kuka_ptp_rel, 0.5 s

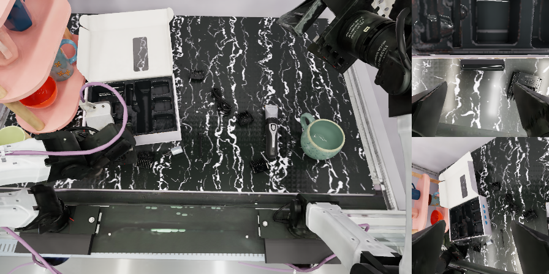R joints -1 57 80 -47 -18 36, 273 -233 392, 87 32 -38, 0 -77 -64, 86. L joints -56 64 28 -33 -37 -58, 178 184 58, 66 11 -74, 16 -99 0, 86. Camera -103 -67 724, 45 0 -90, 2 -100 1

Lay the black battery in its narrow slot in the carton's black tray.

L: PTP_REL {A1 6.39, A2 4.50, A3 -2.70, A4 11.48, A5 2.28, A6 7.91}
